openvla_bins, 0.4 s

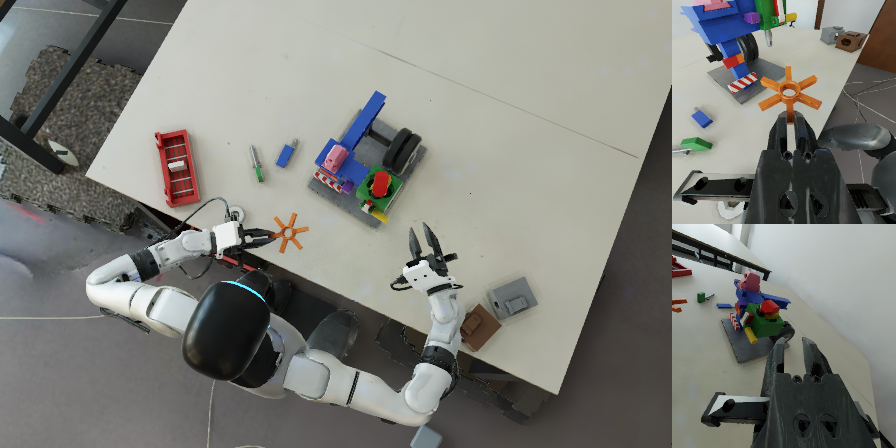R 164 13 1209, -27 -91 31, 84 -38 -38, 24. L -144 28 1344, 94 -11 31, 17 96 -20, 9. Camera 1398, 0 -23 -97

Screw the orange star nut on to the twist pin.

84 139 118 213 171 121 72 177 109 79 137 194 108 0
